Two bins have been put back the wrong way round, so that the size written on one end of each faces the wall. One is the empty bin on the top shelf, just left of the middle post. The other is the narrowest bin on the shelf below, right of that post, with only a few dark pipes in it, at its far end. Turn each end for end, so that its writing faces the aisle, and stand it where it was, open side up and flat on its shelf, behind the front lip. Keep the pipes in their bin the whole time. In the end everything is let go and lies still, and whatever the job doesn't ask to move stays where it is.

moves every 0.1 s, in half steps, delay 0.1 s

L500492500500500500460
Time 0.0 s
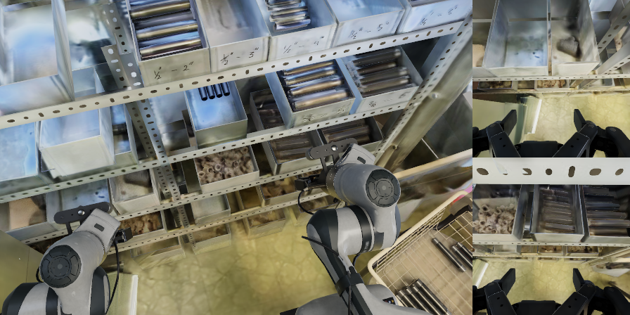C562 R555745368484586548596501529089e587700218 L415751326489589543597500525089e437698178

L502482502502500500460
L504456501504500501460
L509432503506500501468
L512394502509500503478
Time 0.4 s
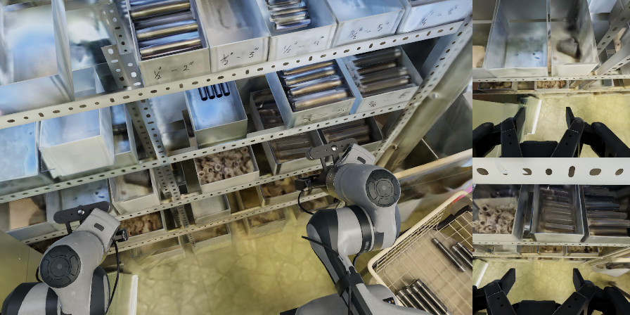C562 R555745368484586548596501529089e587700218 L415748327489589545597500524057e437699178

L514368500509498503487
L518338497511498504500
L516320497513496504500
L514310498513494506500
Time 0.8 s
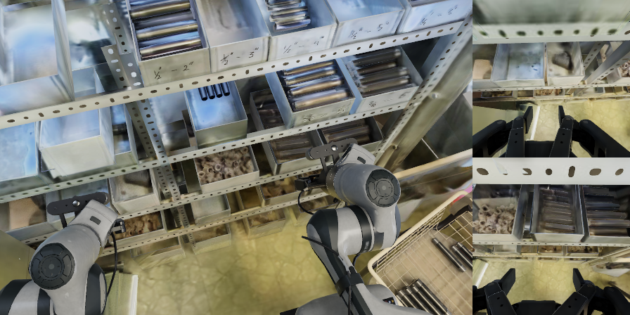C562 R555745368484586548596501529089e587700218 L419728328489585551597499523044e437699178

L514308498511494506500
L512308500511494504500
L515310506509494505500
L514312510509492505500
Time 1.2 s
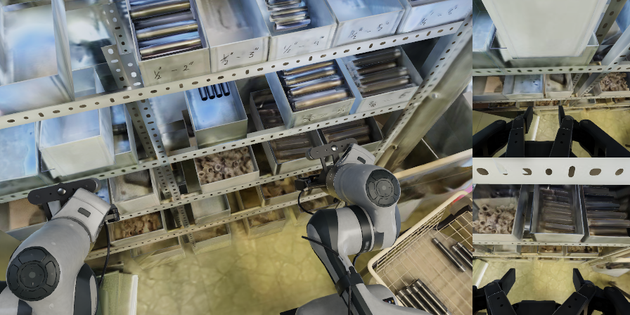C562 R555745368484586548596501529089e587700218 L422700327487580559597499523044e438697179

L514312514509492505500
L517312516509492505500
L517310518509494505500
L519310517507494505500
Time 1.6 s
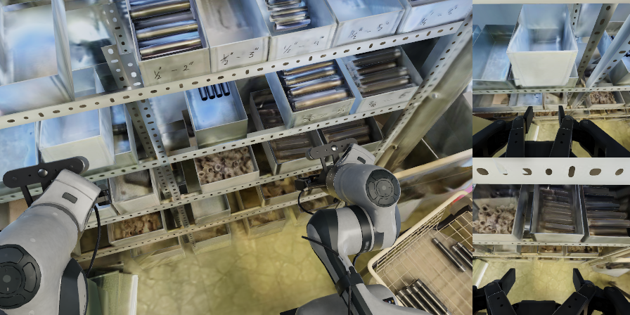C562 R555745368484586548596501529089e587700218 L424673328485574565597499523044e438691186

L517308518509494505500
L516308524509492503500
L515308530509492503500
L508318553509492503500
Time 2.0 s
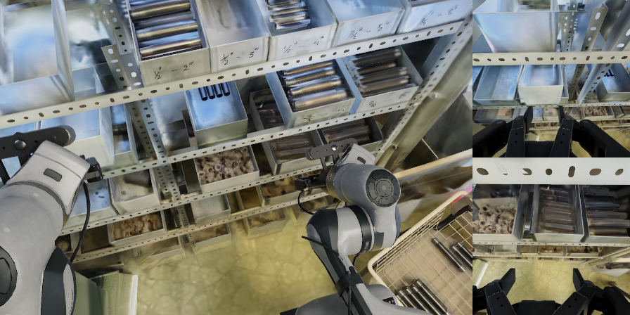C562 R555745368484586548596501529089e587700218 L428643330482568571597500524044e438682199

L502328575511494502500
L490356603509494503500
L482380618508496501500
L478412617506496499500
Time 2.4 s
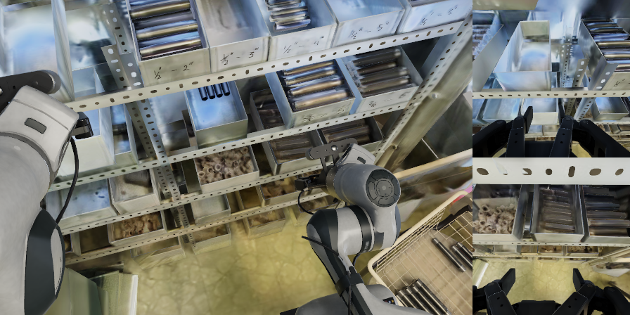C562 R555745368484586548596501529089e587700218 L428625340479563575597502525044e436676214

L476434607504496497500
L482454578
L486466553
L492474526
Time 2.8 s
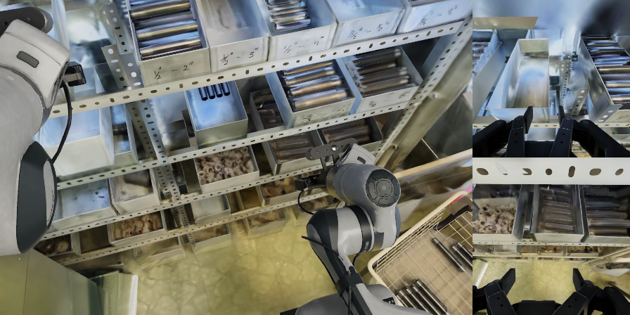C562 R555745368484586548596501529089e587700218 L425619355479562576597502525044e432672230

L495480509
L496486499
L497490496e499500508
L497494496
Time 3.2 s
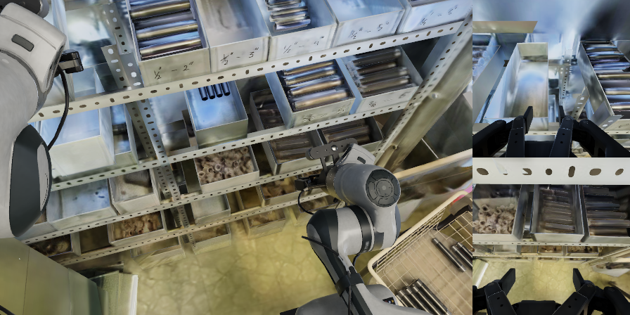C562 R555745368484586548596501529089e587700218 L425617356480562576597501525044e430671234

L497496496
L498498498
L498498498
L498498498
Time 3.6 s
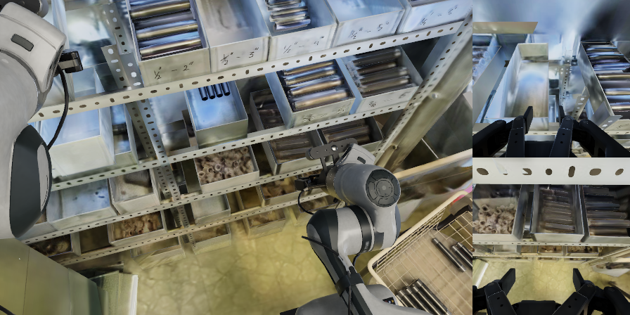C562 R555745368484586548596501529089e587700218 L425617356479562576597501525044e430671234

L498498498
L497498496
L497498496
L498496498
hold
Le500500500
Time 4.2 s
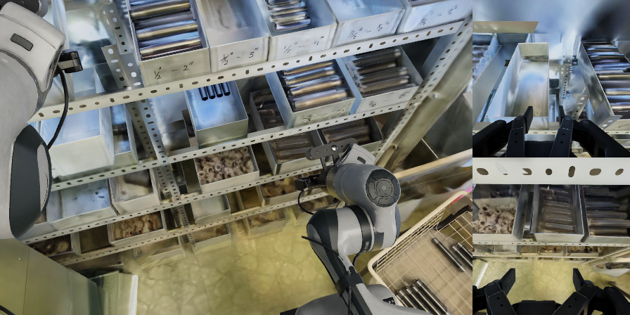C562 R555745368484586548596501529089e587700218 L425616356479562576597501526044e431671235

Le500500500
Le500500498
Le500500498
Le500500498
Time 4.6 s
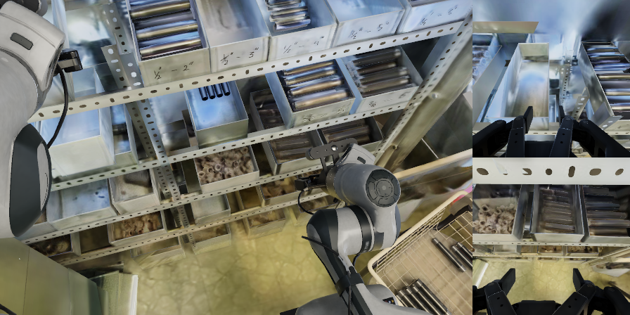C562 R555745368484586548596501529089e587700218 L425616356479562576597501526044e431671235

L499506504e505500491
L498514511e506502487
L498536529
L499554545
L495566559
L492570562504498499500
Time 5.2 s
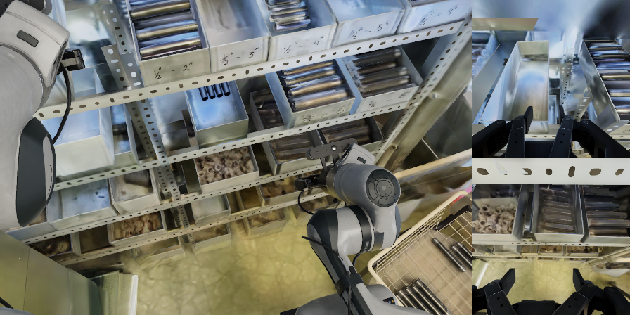C562 R555745368484586548596501529089e587700218 L424621362479563575597501526044e431671235

L488568554
L487564543504496499500
L487556530504496497500
L485550521506496497500
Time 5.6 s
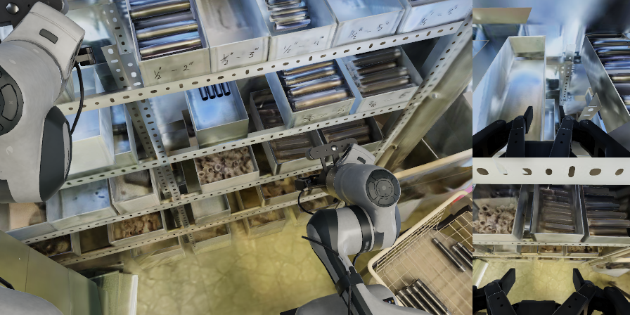C562 R555745368484586548596501529089e587700218 L423631371479563575597502526044e431671234

L488542512506496497500
L489536508506498497500
L492524499
L493518493
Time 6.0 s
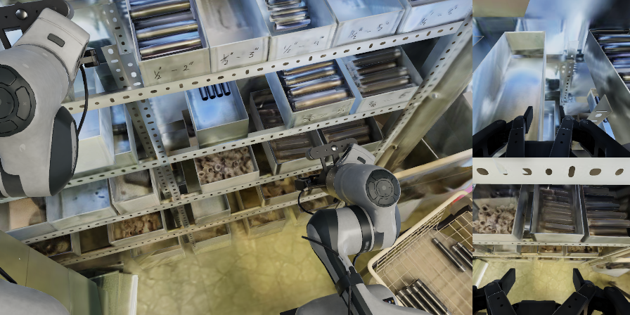C562 R555745368484586548596501529089e587700218 L422635375478562575596501526044e432671232

L496516490502498498460
L496516488502498498460
L496516488500498498460
L498514490500498498468
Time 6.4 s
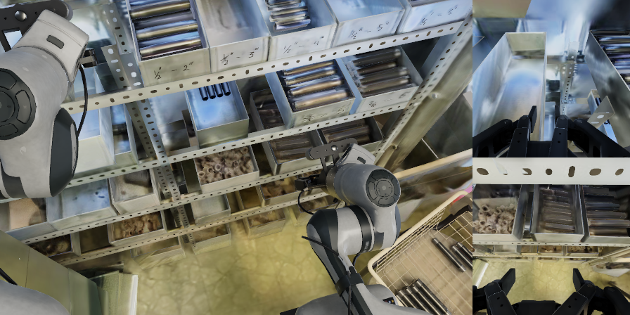C562 R555745368484586548596501529089e587700218 L421635375478561576596501527023e432671232

L500514490500498498477
L500514490500498498486
L502514489
L502514489
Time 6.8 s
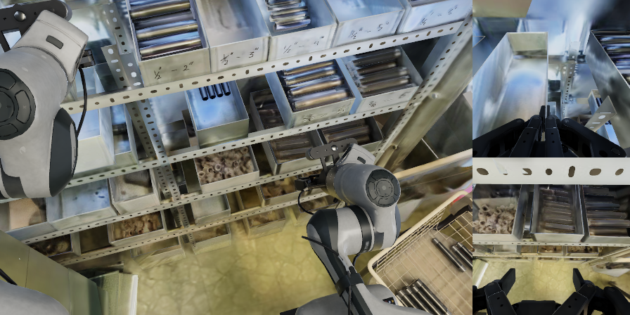C562 R555745368484586548596501529089e587700218 L421635375478562576596501527004e432671232

L502514489
L502514489
L501514492
L499514494
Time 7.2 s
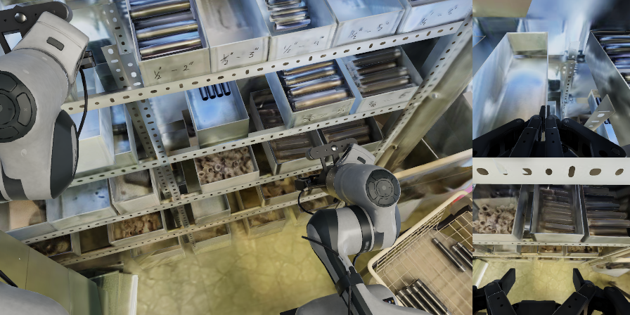C562 R555745368484586548596501529089e587700218 L421635374478561576596501527004e433672231

L497514496
L497500496
L498488498
L498482498
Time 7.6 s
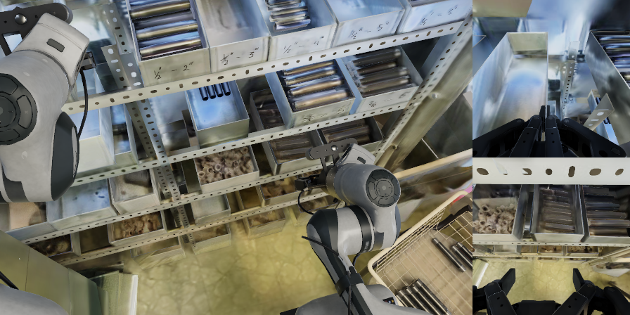C562 R555745368484586548596501529089e587700218 L421635373478561576596501527004e433672230

L498474498
L498472500
L498472500
L498474500
L498474502
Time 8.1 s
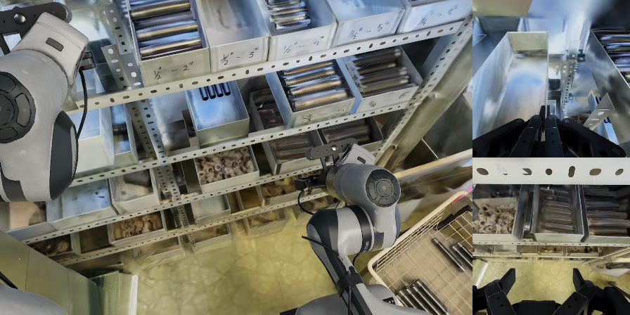C562 R555745368484586548596501529089e587700218 L421635373478562575596501527004e432672231

L498474502
L498474502
L498474502
L498474502
L498474502
L498472502
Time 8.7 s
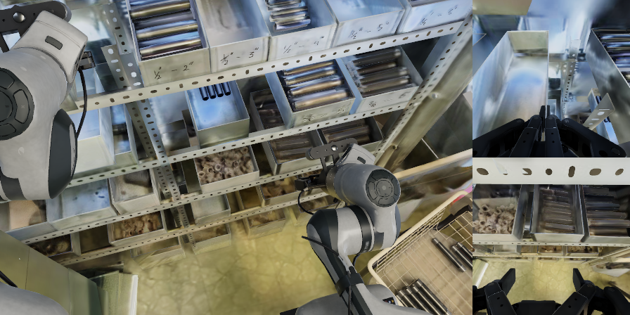C562 R555745368484586548596501529089e587700218 L421635373478563574596501528004e432671232

L500474502
L500476502
L500474502507500503496
L502470502505500505496
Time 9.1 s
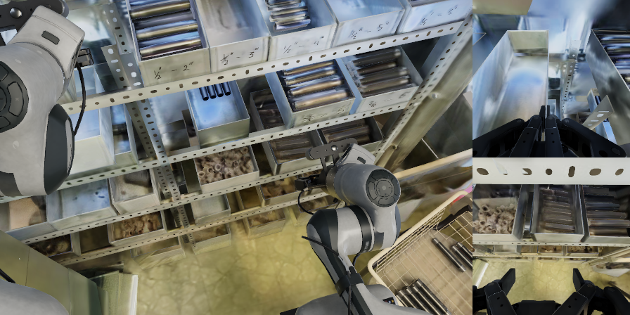C562 R555745368484586548596501529089e587700218 L421634373479564574596500528004e431671234

L503456504506502509496
L505444505506502511496
L503440506506502511496
L503440506508502511496
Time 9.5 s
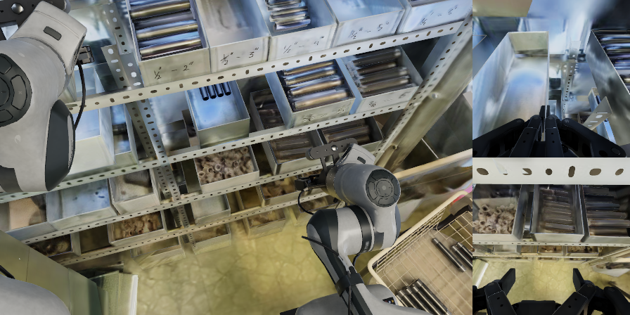C562 R555745368484586548596501529089e587700218 L422633374477565573596502528004e431671237

L501446504509502509496
L500450502511502508496
L500452500511502508496
L500454498511502508496
